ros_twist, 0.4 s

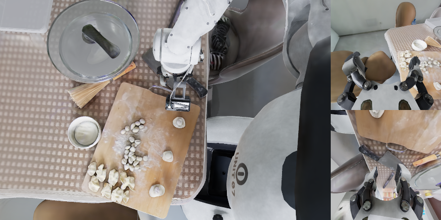R 266 -264 110, -1 0 -100, 100 9 -1, 49. L 357 247 209, 96 -14 -24, -15 -99 0, 120. Camera 252 6 910, 3 -20 -98, -99 -15 0

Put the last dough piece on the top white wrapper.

right_twist: {linear: {x: 0.001, y: -0.003, z: -0.001}, angular: {x: 0.00, y: 0.00, z: 0.00}}
right_gripper: {position: 0.050}
left_twist: {linear: {x: 0.000, y: 0.000, z: 0.000}, angular: {x: 0.00, y: 0.00, z: 0.00}}
left_gripper: {position: 0.120}
